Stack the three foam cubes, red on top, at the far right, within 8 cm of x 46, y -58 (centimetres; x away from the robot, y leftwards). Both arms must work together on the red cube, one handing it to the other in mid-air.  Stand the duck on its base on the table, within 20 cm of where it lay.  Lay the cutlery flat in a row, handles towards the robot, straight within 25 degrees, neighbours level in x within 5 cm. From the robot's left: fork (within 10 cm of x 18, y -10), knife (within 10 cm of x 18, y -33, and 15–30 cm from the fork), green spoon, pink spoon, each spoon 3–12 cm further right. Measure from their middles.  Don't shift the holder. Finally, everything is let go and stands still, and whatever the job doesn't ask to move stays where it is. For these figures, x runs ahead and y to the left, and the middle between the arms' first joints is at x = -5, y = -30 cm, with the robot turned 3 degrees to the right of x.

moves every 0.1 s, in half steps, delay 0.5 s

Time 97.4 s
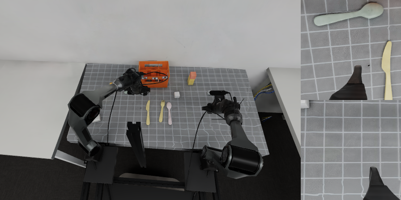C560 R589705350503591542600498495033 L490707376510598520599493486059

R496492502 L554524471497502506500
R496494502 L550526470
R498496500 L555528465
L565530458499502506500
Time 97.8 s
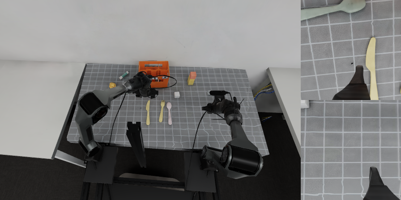C560 R589705350503591542600498495033 L501710372509598519599494485052

L549524464499502506500
L536530471499502506500
L528536476
L526538478
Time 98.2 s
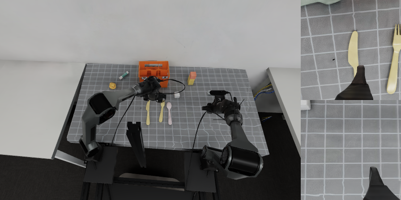C560 R588704350503590543600499495033 L511713368507598518599495485052

L524534480
L519524486
L515522493
L512522497
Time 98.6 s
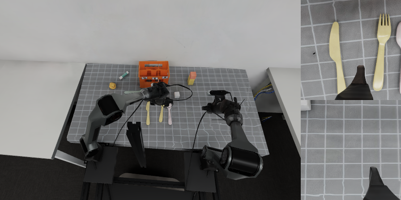C560 R588704350503590543600499495033 L518718363505598517599497484052

L510526499
L508528499
L504530496
L502532496
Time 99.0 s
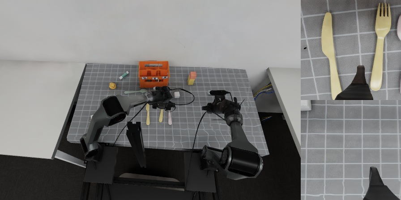C560 R588704350503590543600499495033 L520722360503599516599499485052

L499528494
L499520494
L499516494
L502514496
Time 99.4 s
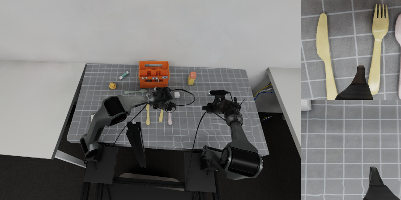C560 R588704350503590543600499495033 L521724361504598517599498485052

L502514496
L502514496
L502512496
L502512496
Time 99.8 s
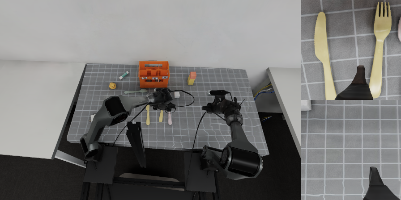C560 R588704350503590543600499495033 L521725360504598517599498485052

L502510496
L500506496
L500506496
L498506496
L498506496
L498504496
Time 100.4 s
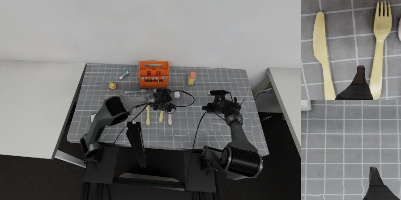C560 R588704350503590543600499495033 L521726360504598517599499484052

L500504498
hold
hold
hold
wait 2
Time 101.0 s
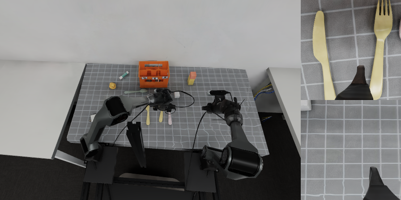C560 R588704350503590543600499495033 L521727360504598517599499484052

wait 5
L500514500
L500530502
L500538502500502502500
L500540502
L502530502
L502522502
L502512502
L500508502
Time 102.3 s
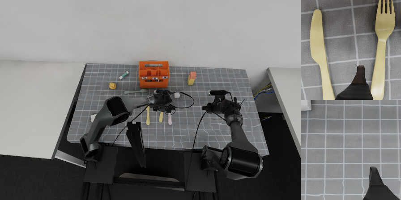C560 R588704350503590543600499495033 L521731360503599517599499483052

L500504502500500498460
L500502500500500500460
L500500500500500500463
L500498502500500500482
